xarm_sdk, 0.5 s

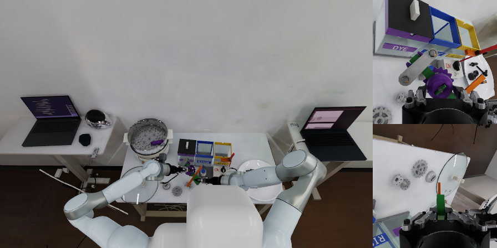R 414 -11 213, 29 77 -57, -29 63 72, 14. L 474 44 218, 30 -63 -72, -22 -78 59, 56. Camera -68 36 1339, 64 1 -77, 1 -100 -1
right.set_servo_cartesian([414.0, -11.2, 212.8, 128.4, 24.1, 177.4])
right.set_gripper_position(133)
left.set_servo_cartesian([473.6, 44.3, 217.8, 140.5, -21.9, 1.2])
left.set_gripper_position(530)

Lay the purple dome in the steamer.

right.set_servo_cartesian([413.7, -10.5, 212.4, 128.4, 24.1, 177.5])
right.set_gripper_position(0)
left.set_servo_cartesian([463.0, 79.3, 254.5, 140.6, -22.1, 1.5])
left.set_gripper_position(144)
